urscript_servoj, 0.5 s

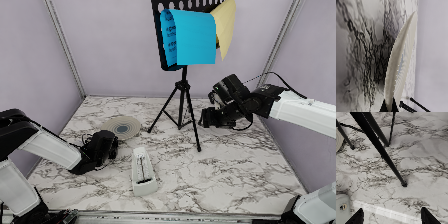R joints 42 84 77 -48 6 32, 296 -162 205, 49 30 -82, 20 -95 -23, 69. L joints -39 95 24 37 -33 -105, 335 241 46, 89 -3 -46, 45 -10 89, 4. Camera -161 -4 633, 77 0 -64, 2 -100 2
servoj([0.7379, 1.4673, 1.3353, -0.8386, 0.0998, 0.5528]) # right
rq_move(66) # right
servoj([-0.6780, 1.6547, 0.4193, 0.6526, -0.5684, -1.8369]) # left
rq_move(245) # left

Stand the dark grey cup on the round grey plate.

servoj([0.5571, 1.4917, 1.3024, -0.7261, -0.0208, 0.3645]) # right
rq_move(83) # right
servoj([-0.6856, 1.6294, 0.4144, 0.7326, -0.6036, -1.8471]) # left
rq_move(255) # left
